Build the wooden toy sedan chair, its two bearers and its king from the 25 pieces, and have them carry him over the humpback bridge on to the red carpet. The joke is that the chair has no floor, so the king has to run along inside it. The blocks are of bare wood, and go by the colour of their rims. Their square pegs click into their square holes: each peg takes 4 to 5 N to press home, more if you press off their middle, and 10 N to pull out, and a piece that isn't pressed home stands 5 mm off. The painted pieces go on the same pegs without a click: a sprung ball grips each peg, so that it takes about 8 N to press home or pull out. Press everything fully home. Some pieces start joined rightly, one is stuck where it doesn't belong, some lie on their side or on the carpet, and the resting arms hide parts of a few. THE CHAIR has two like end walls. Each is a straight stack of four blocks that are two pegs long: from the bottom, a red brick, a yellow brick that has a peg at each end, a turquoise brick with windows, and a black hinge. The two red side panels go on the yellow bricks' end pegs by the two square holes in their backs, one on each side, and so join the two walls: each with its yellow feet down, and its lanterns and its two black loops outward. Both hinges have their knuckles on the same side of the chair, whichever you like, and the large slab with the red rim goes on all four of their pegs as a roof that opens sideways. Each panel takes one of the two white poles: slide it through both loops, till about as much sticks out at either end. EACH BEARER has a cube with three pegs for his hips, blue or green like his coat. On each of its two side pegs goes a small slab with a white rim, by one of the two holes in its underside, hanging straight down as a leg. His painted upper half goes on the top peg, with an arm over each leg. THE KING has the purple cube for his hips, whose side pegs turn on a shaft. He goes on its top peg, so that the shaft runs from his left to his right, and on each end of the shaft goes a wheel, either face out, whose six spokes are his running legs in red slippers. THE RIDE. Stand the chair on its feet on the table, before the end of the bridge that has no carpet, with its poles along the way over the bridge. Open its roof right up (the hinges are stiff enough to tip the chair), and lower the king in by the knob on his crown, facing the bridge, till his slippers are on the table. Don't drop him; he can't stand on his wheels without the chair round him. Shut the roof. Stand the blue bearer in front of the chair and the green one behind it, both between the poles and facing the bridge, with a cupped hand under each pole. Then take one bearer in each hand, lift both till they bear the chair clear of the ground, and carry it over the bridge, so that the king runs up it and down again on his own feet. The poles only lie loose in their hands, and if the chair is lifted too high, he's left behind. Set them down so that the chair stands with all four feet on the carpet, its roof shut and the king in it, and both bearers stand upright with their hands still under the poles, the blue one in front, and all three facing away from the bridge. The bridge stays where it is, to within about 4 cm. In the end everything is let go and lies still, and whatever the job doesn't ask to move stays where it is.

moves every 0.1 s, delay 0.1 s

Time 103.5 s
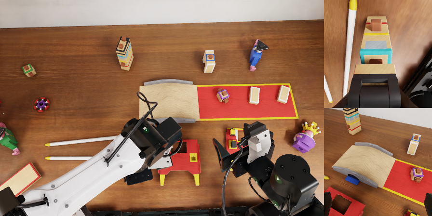C568 R543645293459542581590502544093 L477669272475596493527500404031

R501501502
R502501502
R502501502
R501501502
R501501502
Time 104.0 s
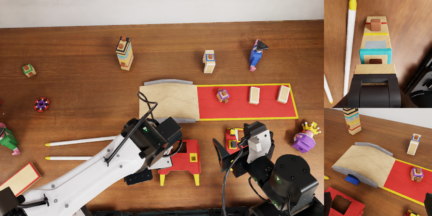C568 R543645293459542581590502544093 L477669272475596493526499403031

R502501502
R502501502
R502501502
R501501502
R501501502
R501501502
R502501502
R502501502 L500501500
R502501502 L500502500
R501501502 L500503499
R501501502 L500504499
R501501502 L500504500
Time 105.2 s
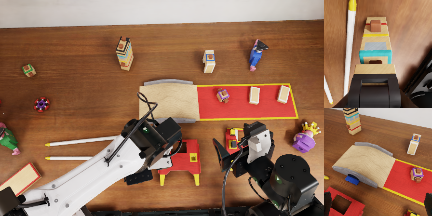C568 R543645293459542581590502544093 L477670272475597493526499403031

R502501502 L500503500
R502501502 L500504500
R502501502 L500504499
R502501502 L499504499
R502501502 L499504499
R501501502 L499504499
R501501502 L499504499
R501501502 L499504499
R502501502 L499504499
R502501502 L499504499
R501501502 L499504499
R501501502 L499504499
R502501502 L499504499
R502501502 L499504499
R501501502 L499504499
R501501502 L499504499
R502501502 L499503499500498500490
R502501502 L499501500
R501501502 L498502498500499501490
R501501502 L498503496499501501490
R502501502 L499504495498500500490
R502501502 L499506493498498500490
